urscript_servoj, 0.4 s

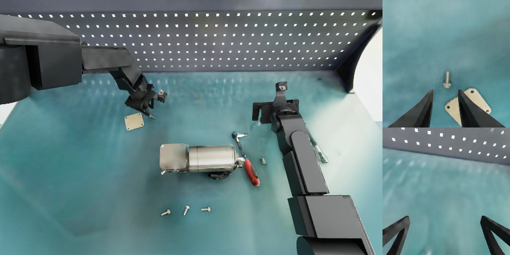R joints -6 8 1 -87 0 -1 35, 610 -265 75, 85 -9 -52, -2 -99 14, 99. L joints 73 -23 -113 51 26 -56 -6, 610 189 45, -5 -17 -98, -95 31 0, 34. Torso joints 12. Base. Camera 217 26 578, 51 0 -86, -1 -100 0
servoj([-0.1008, 0.1425, 0.0106, -1.5237, -0.0023, -0.0126, 0.6048]) # right
rq_move(3) # right
servoj([1.2755, -0.3991, -1.9651, 0.8852, 0.4528, -0.9753, -0.1096]) # left
rq_move(169) # left
set_torso([0.012])
set_base([0.000, 0.000, 0.0000])

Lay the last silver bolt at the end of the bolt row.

rq_move(1) # right
servoj([1.2436, -0.3751, -1.9755, 0.8447, 0.4181, -0.9519, -0.0673]) # left
rq_move(168) # left
set_base([0.000, 0.000, 0.0005])
